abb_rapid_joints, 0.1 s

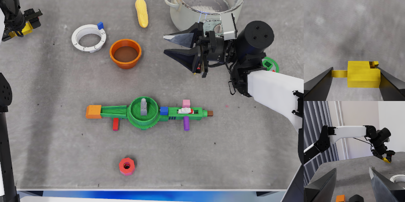R joints 14 110 66 62 -74 25, 390 -35 250, 3 100 6, 98 -2 -17, 45. L joints 10 150 144 -53 -11 -22, 601 450 48, 42 28 -86, 58 -82 1, 58. Camera 4 -1 706, 46 0 -89, 3 -100 2
T_ROB_R: MoveAbsJ [14.2,110.3,66.2,62.0,-74.3,25.0], vmax, fine, tool0;
T_ROB_R: g_MoveTo 44.6;
T_ROB_L: MoveAbsJ [10.3,150.2,143.9,-52.9,-10.6,-22.0], vmax, fine, tool0;
T_ROB_L: g_MoveTo 57.7;

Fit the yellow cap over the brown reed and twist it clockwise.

T_ROB_R: g_MoveTo 45.0;
T_ROB_L: MoveAbsJ [10.1,143.0,134.9,-51.8,-4.8,-23.6], vmax, fine, tool0;
T_ROB_L: g_MoveTo 17.4;
